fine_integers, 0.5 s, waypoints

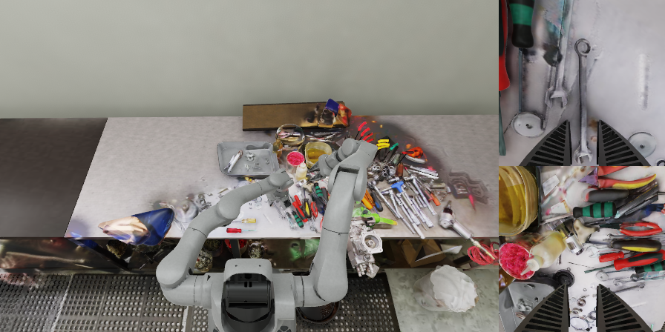R 585 -309 217, 16 35 -92, -98 -5 -19, 36. L 525 -124 17, 12 7 -99, -50 87 0, 34. Camera -126 -15 1429, 53 2 -84, 1 -100 -2
58474,-30946,21686,-20300,18737,1629,3593,52483,-12417,1684,-7718,29019,574,3393

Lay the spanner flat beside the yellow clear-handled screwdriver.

58500,-30931,21699,-20296,18747,1633,3697,52494,-12473,1519,-7793,29087,551,0
